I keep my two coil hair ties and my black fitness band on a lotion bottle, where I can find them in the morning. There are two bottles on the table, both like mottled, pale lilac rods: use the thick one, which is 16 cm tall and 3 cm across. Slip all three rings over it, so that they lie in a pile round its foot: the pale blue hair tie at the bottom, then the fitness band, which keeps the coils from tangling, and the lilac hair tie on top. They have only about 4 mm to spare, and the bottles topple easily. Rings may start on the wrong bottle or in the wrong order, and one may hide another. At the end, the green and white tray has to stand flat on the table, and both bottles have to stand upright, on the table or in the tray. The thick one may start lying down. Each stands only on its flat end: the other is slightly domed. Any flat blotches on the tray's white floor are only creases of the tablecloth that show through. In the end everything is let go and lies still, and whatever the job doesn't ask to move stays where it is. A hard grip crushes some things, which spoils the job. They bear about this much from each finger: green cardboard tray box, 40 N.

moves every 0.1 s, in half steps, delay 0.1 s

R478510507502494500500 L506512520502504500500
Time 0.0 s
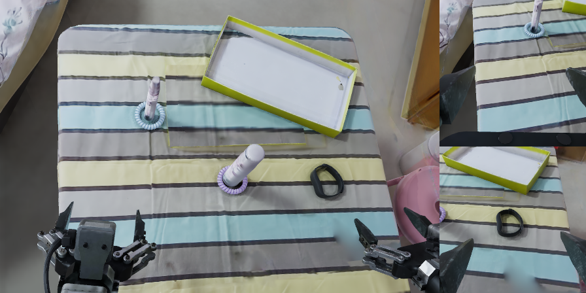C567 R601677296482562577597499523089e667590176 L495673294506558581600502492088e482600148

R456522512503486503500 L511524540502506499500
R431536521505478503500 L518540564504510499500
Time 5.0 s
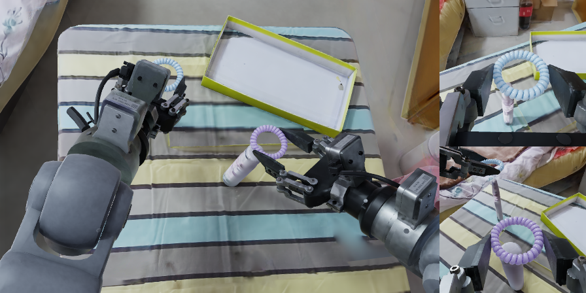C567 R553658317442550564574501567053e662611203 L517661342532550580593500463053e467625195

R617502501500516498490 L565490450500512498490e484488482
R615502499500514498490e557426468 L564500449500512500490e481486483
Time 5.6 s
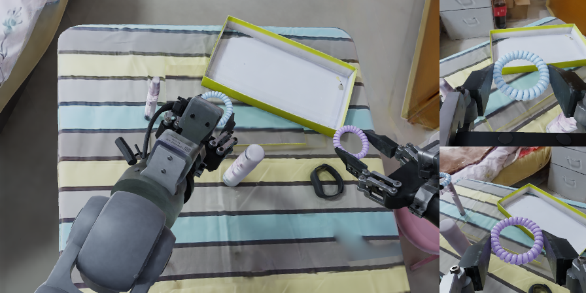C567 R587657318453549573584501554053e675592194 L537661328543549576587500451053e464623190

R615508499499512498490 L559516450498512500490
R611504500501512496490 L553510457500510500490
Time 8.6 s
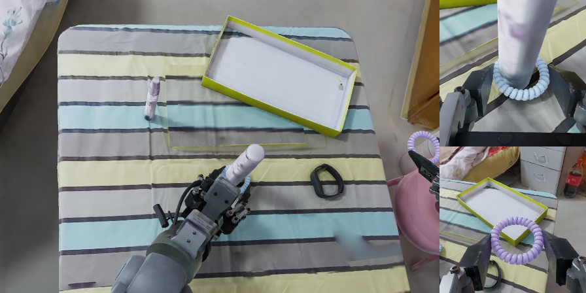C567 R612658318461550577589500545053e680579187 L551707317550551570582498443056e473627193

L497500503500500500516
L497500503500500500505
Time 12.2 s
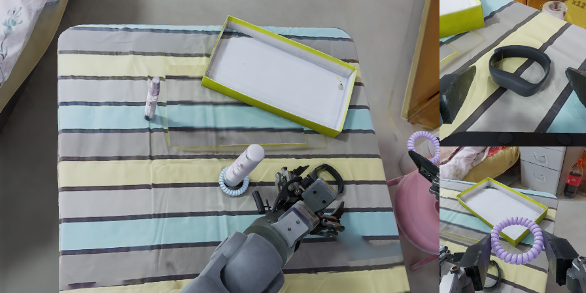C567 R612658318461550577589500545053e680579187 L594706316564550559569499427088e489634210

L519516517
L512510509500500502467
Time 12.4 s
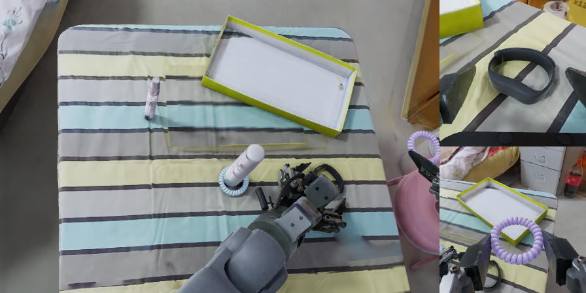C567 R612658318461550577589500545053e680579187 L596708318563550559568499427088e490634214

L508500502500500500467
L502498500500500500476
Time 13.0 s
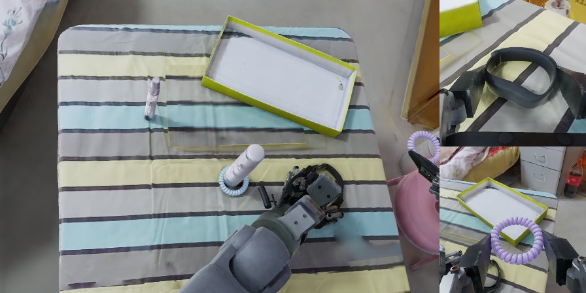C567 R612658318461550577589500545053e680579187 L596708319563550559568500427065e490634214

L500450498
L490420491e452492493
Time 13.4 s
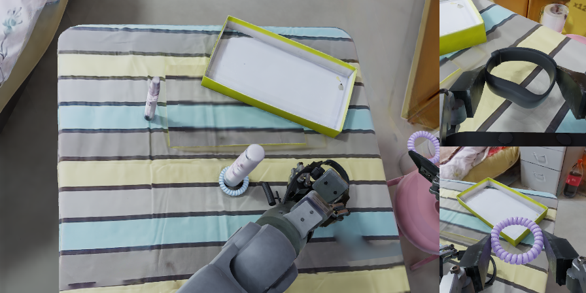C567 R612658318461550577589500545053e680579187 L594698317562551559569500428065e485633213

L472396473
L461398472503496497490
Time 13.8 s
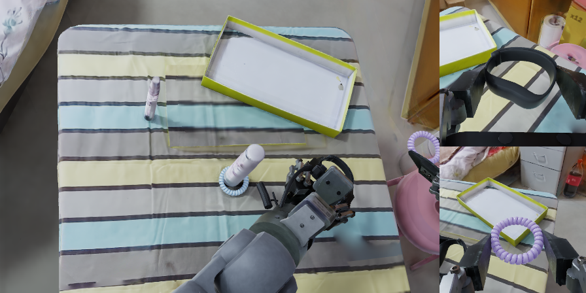C567 R612658318461550577589500545053e680579187 L586676312561549561571500429065e473629205

L427424513501490494490
L409446530501488494490
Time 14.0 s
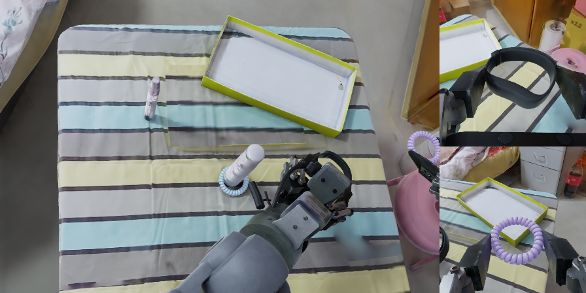C567 R612658318461550577589500545053e680579187 L578669313560548563573499432065e468627202

L406462533501488496490
L399482527502492499490
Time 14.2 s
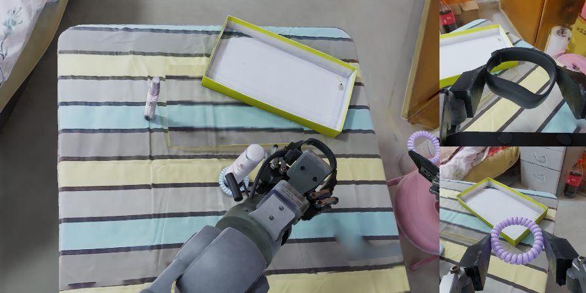C567 R612658318461550577589500545053e680579187 L569665316558547566576498435065e463625200

L400492513
L413504502
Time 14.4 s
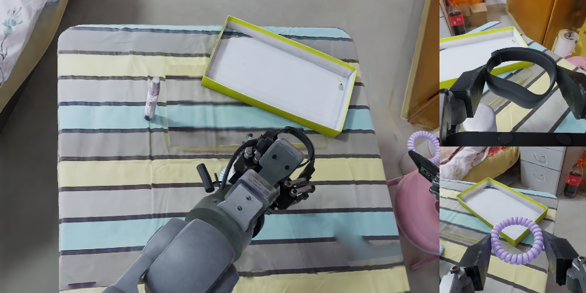C567 R612658318461550577589500545053e680579187 L559664318559546567576497435065e458621198

L436502501
L469500499
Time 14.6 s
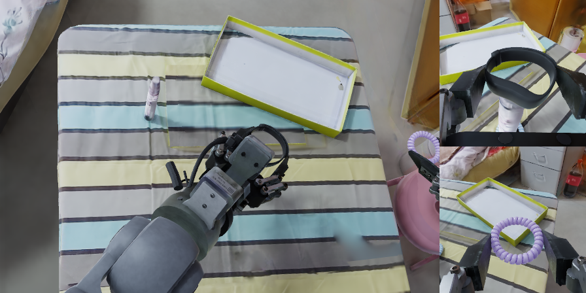C567 R612658318461550577589500545053e680579187 L552664318558546567576497435065e453618197

L488502499
hold
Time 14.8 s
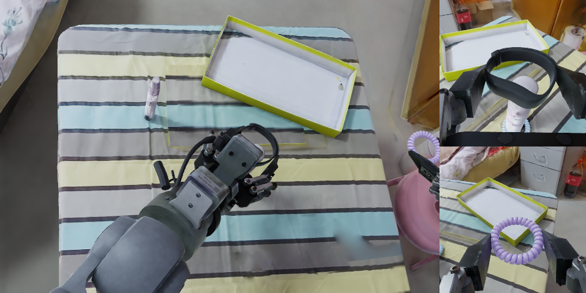C567 R612658318461550577589500545053e680579187 L551664318558546567576498435065e452617196

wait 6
L498508500499500498490
L498518500499500494490
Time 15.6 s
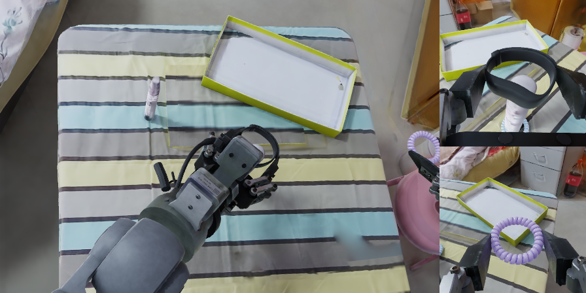C567 R612658318461550577589500545053e680579187 L551664318559546567576497435065e452617196

L496532501
L496540499
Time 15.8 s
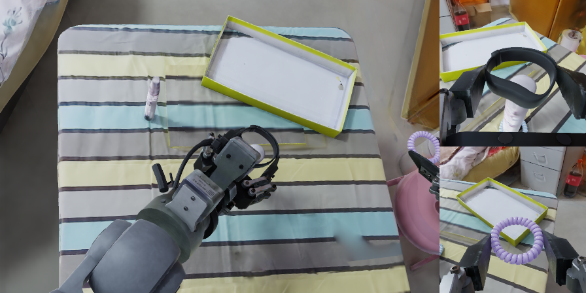C567 R612658318461550577589500545053e680579187 L551667318559544567576496435065e452617196

L502540499
L502540499
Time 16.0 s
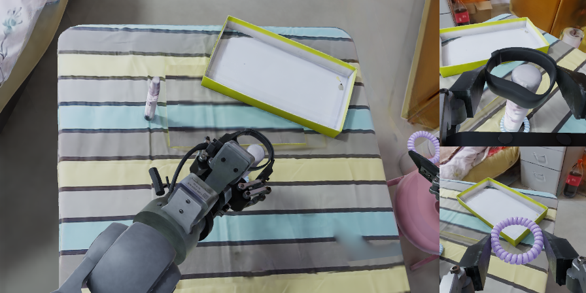C567 R612658318461550577589500545053e680579187 L551671318559544567576495435065e453618196

L502556500
L501568502
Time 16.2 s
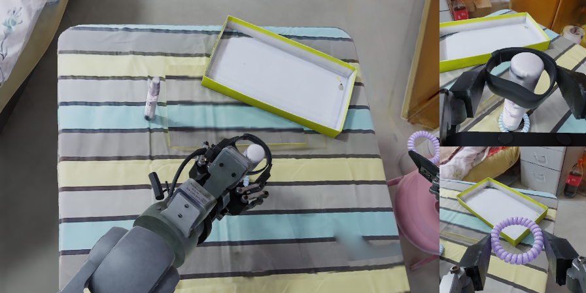C567 R612658318461550577589500545053e680579187 L551675318560544567576495435065e454619196

L500580500
L500582500
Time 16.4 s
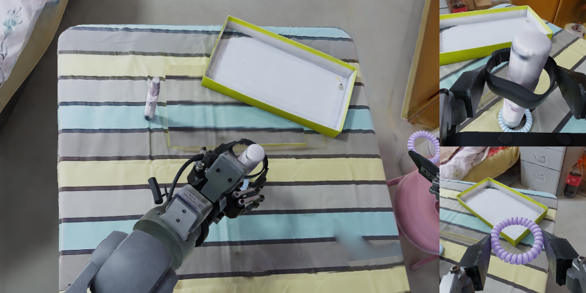C567 R612658318461550577589500545053e680579187 L551683317560544567576495435065e456620197

L500580500
L500576500
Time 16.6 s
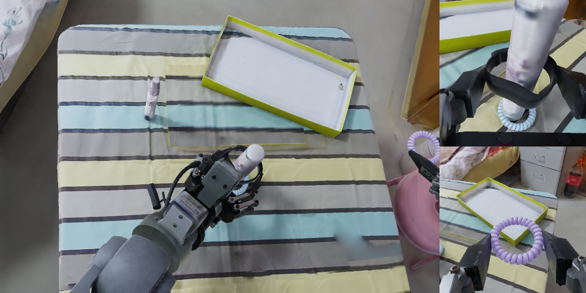C567 R612658318461550577589500545053e680579187 L551690317560544567576495435065e458622198

L498564501
L500552500
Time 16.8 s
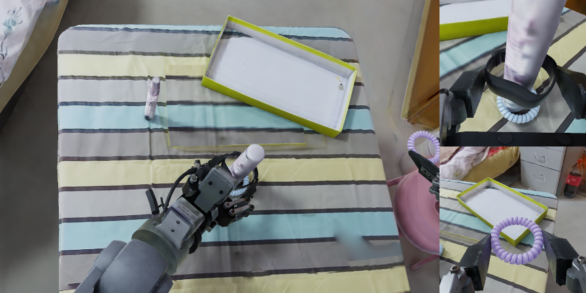C567 R612658318461550577589500545053e680579187 L551697317559544567576495435065e460623199

L500544502
L502542500
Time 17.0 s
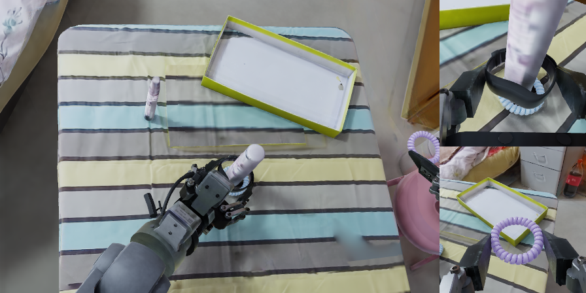C567 R612658318461550577589500545053e680579187 L551701317559544567576495436065e462624200

L501526502500500502520
L502510500500500500520
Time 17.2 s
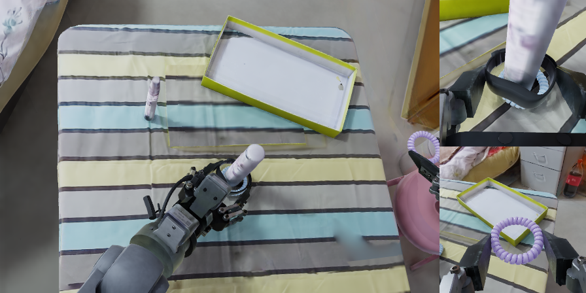C567 R612658318461550577589500545053e680579187 L550704317559545567576495436068e463625201

L503500503500500500516
L501500502500500500505
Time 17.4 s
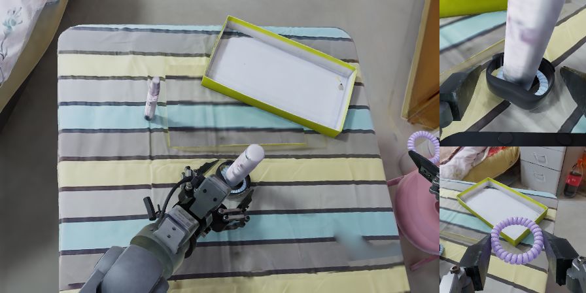C567 R612658318461550577589500545053e680579187 L550704317559545567576495436081e463625201

L503498503
L503498503
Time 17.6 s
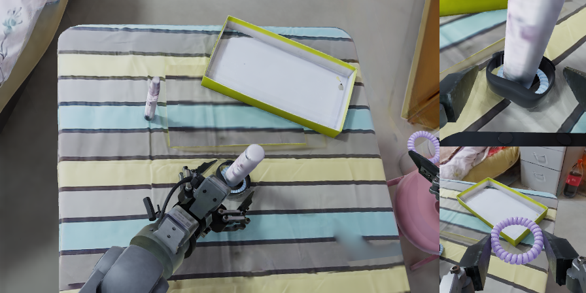C567 R612658318461550577589500545053e680579187 L550704317559545567576495436084e463625201

hold
hold
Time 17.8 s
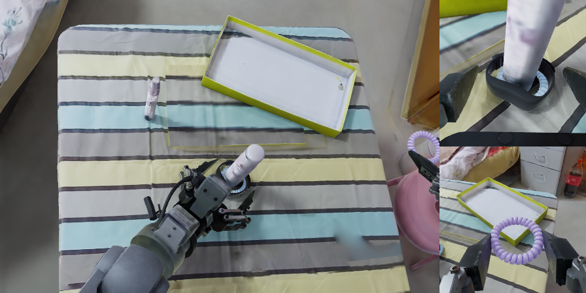C567 R612658318461550577589500545053e679580187 L551704318559545567576495436084e463625201

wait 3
R475502500 L492492490
R451506499500496498490 L482482479
R414504498502492500490 L470478470
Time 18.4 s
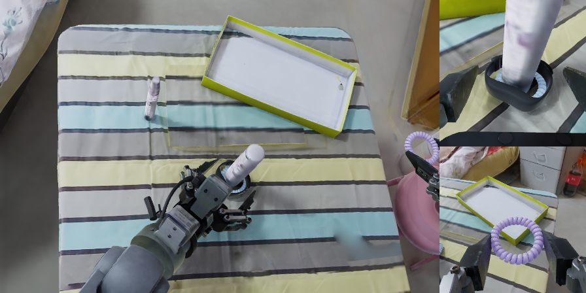C567 R608659318461551577589499546053e679582188 L550702316560544567576495435084e461624199

R398504498502492500490 L464476469
R387504500501492502490 L461474466
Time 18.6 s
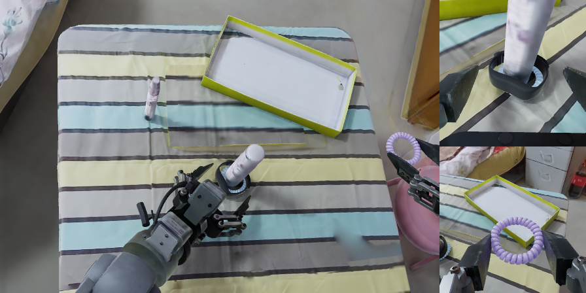C567 R599661317459551576588498548053e677587190 L546700313560545567576495435084e458621196

R385502501501492502490 L457472465
R385502501502494500490 L448474467
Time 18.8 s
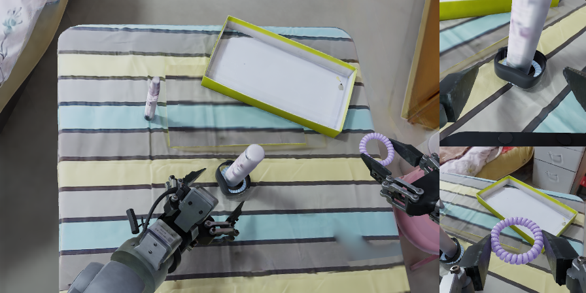C567 R589662317458551575586498551053e674594192 L542697309559545567576495435084e454618193

R383502499502492500490 L441476470
R381502498501492502490 L439478471
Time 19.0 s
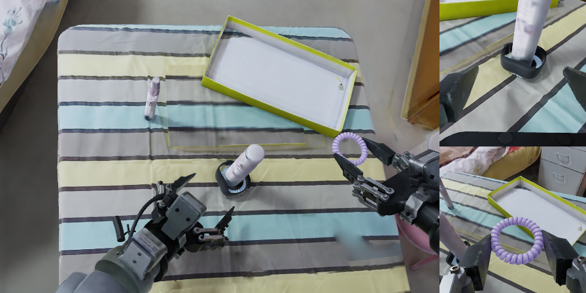C567 R577663317456551574585497553053e669601195 L536695306559544567576495436084e450614191

R387504500501492502490 L441480471
R389504500502492500490 L446482475
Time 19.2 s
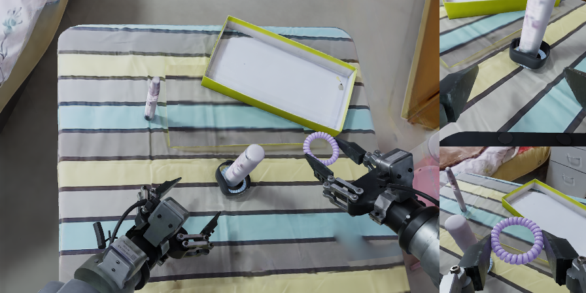C567 R566663316454551573583497555053e664608197 L530693304559544567576495436084e446610189

R393506501502494500490 L450484478
R410502499501494502490 L459486482
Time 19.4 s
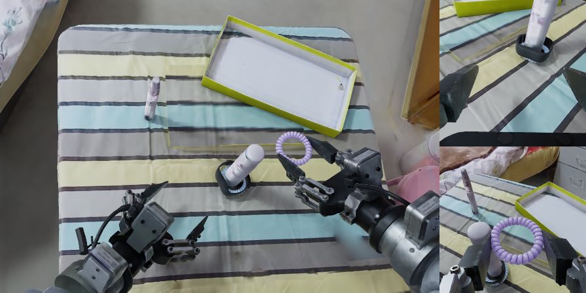C567 R556664316453551572582496557053e658613199 L525691302559544567576495436084e442606187

R430502500 L465490483
R467500502 L482494490e495488486
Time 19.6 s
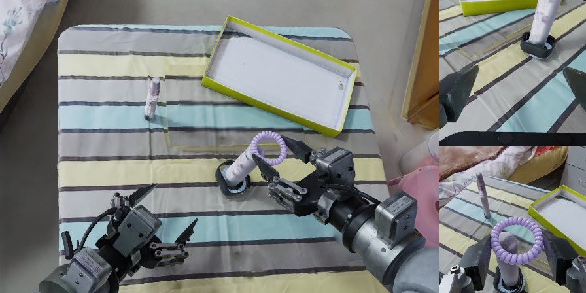C567 R549665316451550571581496558053e654617201 L522690300559544567576495436084e440603186

R485498501e497506512 L493498496e502498490
Re504500509
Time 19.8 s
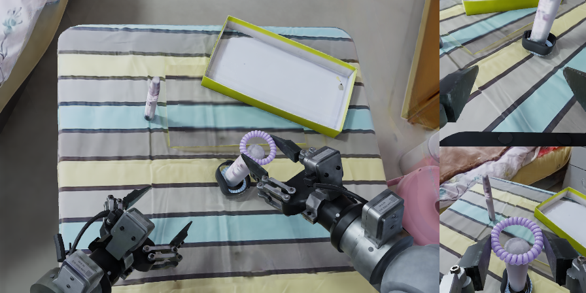C567 R548665316451550571581496558053e653618202 L521690300559545567576495436084e440603185

hold
hold
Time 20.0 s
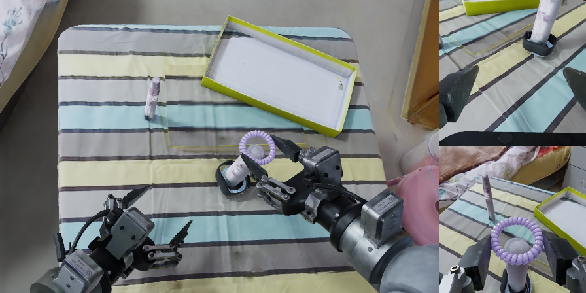C567 R548665316451550571581496558053e653618202 L521690300559544567576495436084e440603185

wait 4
R500510500499498498490
R500522500499498496490
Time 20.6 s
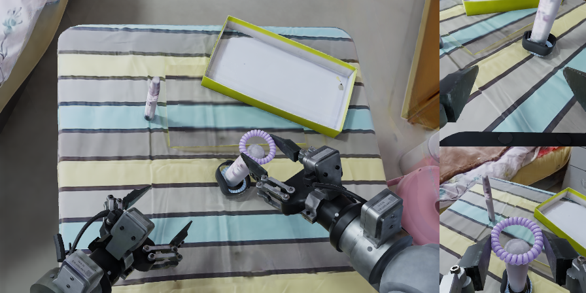C567 R547665316451550571581496558053e653618203 L521690300559545567576495436084e440603185

R500532500
R498536500
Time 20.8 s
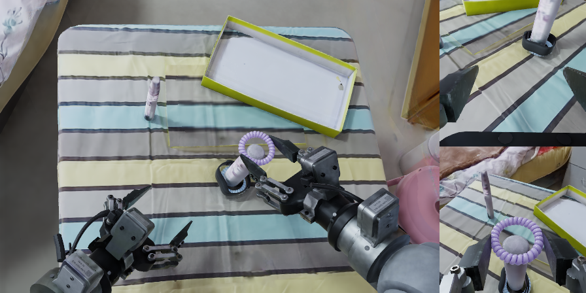C567 R548668316452551571581495559053e653618203 L521690300559545567576495436084e440603185

R498544500
R499550498
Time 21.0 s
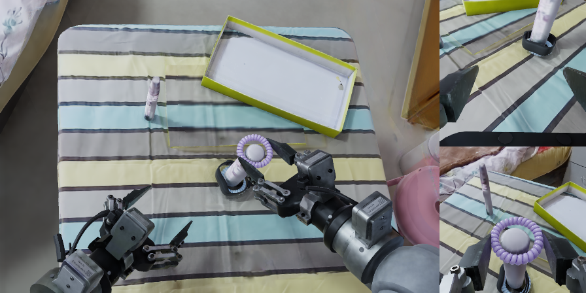C567 R548672317451551571581495559053e652619204 L521690300559545567576495436084e440603185

R499566498
R497578497
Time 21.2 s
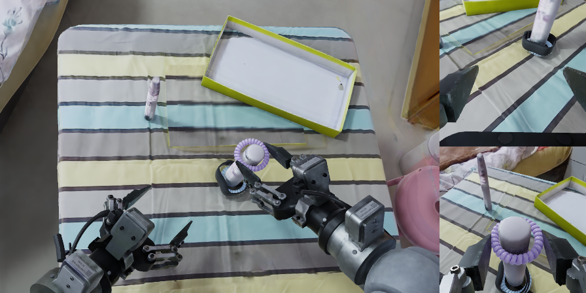C567 R548678317451551571581495559053e651620204 L521690300559545567576495436084e440603185

R499582498
R499580496
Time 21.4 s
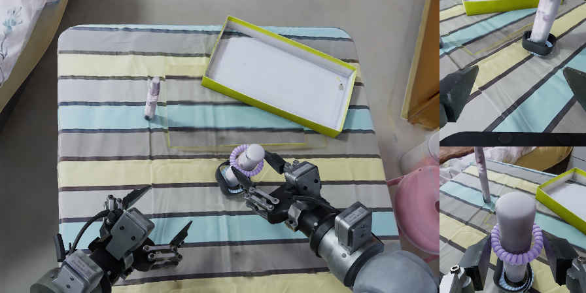C567 R548686317451551571581495559053e650621205 L521690300559545567576495436084e440603185

R500564498
R499554498
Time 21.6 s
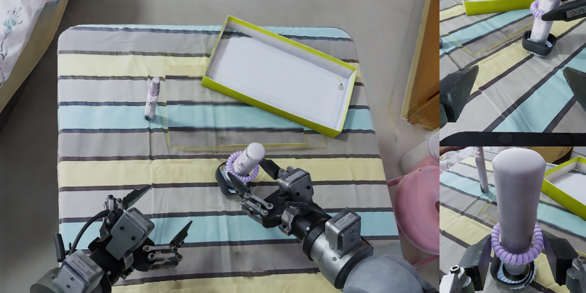C567 R548693316452551571581495559053e648622205 L521690300559545567576495436084e440603185

R498544500
R496542499
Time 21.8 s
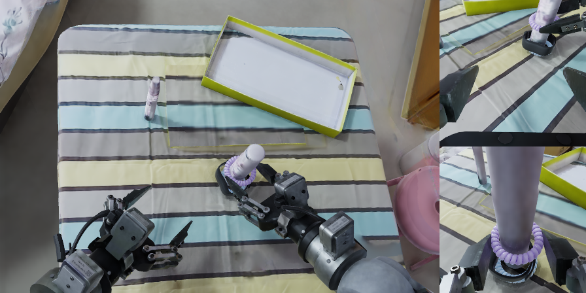C567 R548697316452551571581495559053e647623206 L521690300559545567576495436084e440603185

R496526499500500500520
R496508499500500500520
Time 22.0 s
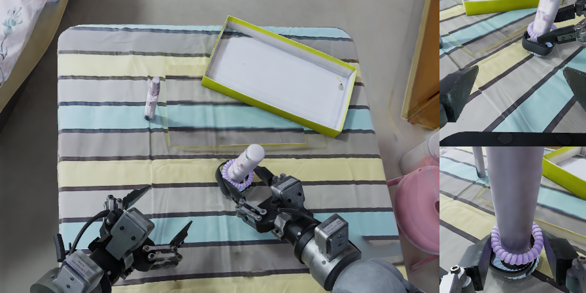C567 R548700316452551571581495559056e646623206 L521690300559545567576495436084e440603185

R496500499500500500515
R498498500500500500505
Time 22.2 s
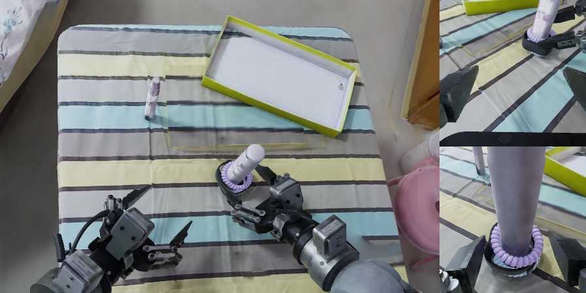C567 R548700316452551571581495559071e645623206 L521690300559545567576495436084e440603185

hold
hold
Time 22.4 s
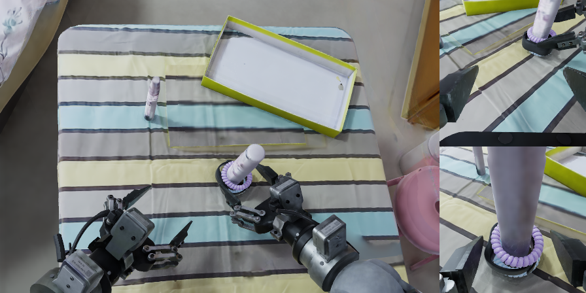C567 R548700316452551571581495559071e646623206 L521690300559545567576495436084e440603185

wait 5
R510486484
R522470468
R534458451
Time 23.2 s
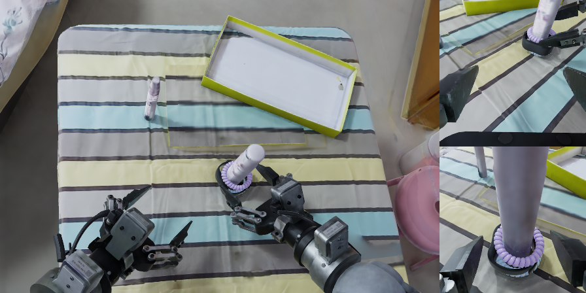C567 R548698315452551571581495559071e647622205 L521690300559545567576495436084e440603185

R540450444
R535456449
